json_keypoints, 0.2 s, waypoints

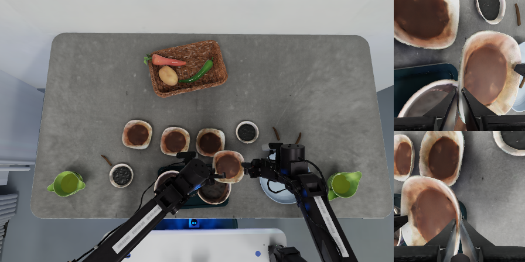R 318 -181 102, 22 57 -79, 5 -82 -58, 5. L 299 -69 98, 24 -56 -79, 0 -82 57, 6. Camera 303 -6 853, 18 -1 -98, -1 -100 1
{"right": {"points": [291.4, -249.5, 196.3, 317.1, -170.6, 108.7, 318.4, -190.8, 94.4]}, "left": {"points": [269.5, -1.9, 193.1, 298.6, -79.4, 105.2, 298.5, -58.2, 90.3]}}

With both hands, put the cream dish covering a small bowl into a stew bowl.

{"right": {"points": [254.2, -223.4, 192.5, 281.2, -146.5, 103.8, 281.8, -162.7, 92.2]}, "left": {"points": [231.6, 23.7, 190.7, 262.3, -50.0, 100.5, 262.0, -33.5, 89.2]}}
